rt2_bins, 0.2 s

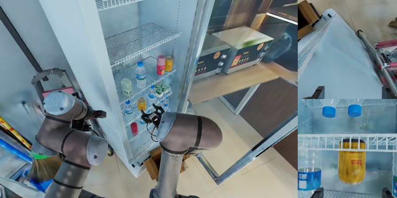R 557 -2 916, 85 53 0, -53 85 0, 88. L 373 268 1071, 48 1 -88, 2 100 2, 87. Camera -71 -9 1666, 68 -1 -73, -2 -100 -1

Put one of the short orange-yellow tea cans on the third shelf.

0 147 140 121 128 128 128 0 128 128 128 128 128 128 1
